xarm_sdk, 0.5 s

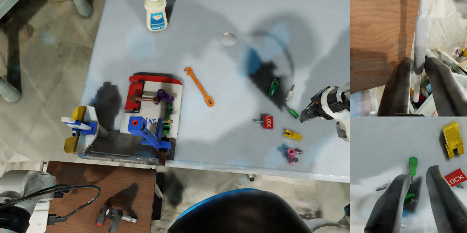R 241 -345 52, 22 9 -97, -34 94 1, 26. L 276 312 12, 24 37 -90, 26 87 43, 11. Camera 111 33 661, 33 -11 -94, -32 -95 0
right.set_servo_cartesian([241.1, -345.4, 51.7, 179.2, 13.8, -160.1])
right.set_gripper_position(282)
left.set_servo_cartesian([275.8, 311.7, 11.7, 154.3, 6.4, 160.5])
left.set_gripper_position(120)

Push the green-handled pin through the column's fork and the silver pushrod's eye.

right.set_servo_cartesian([245.3, -345.5, 37.2, 180.0, 13.6, -160.8])
right.set_gripper_position(278)
left.set_gripper_position(0)
